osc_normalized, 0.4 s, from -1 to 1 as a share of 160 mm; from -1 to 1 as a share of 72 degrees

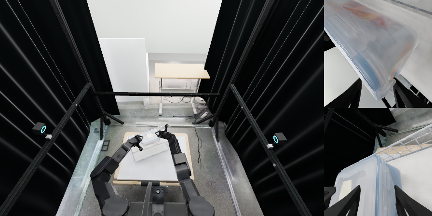R 680 20 288, 50 72 -49, 26 -66 -71, 49. L 622 181 284, 66 -47 -58, -25 59 -77, 47. Camera -80 -1 1412, 71 -1 -71, 0 -100 2

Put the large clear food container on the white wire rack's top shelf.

[0.007, 0.000, -0.001, 0.000, 0.000, 0.000, 0.14, -0.004, 0.001, -0.002, 0.000, 0.000, 0.000, 0.17]
